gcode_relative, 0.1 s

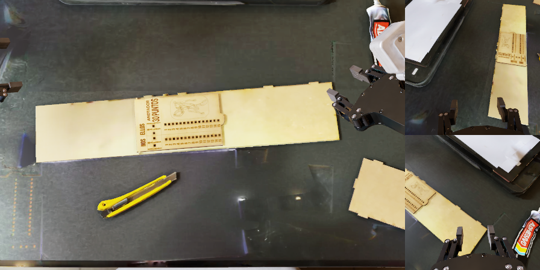R 405 -187 138, 58 48 -65, 69 -72 9, 38. L 443 290 121, 28 -75 -60, -94 -34 -1, 62. Camera 140 9 871, 26 0 -97, 0 -100 0

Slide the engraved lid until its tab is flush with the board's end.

T1 G91 G1 X-4.2 Y1.7 Z-1.6 A-0.6 B0.4 C2.5 S38.3
T2 G91 G1 X-1.4 Y-4.4 Z-1.9 A-0.2 B0.3 C-4.1 S62.2
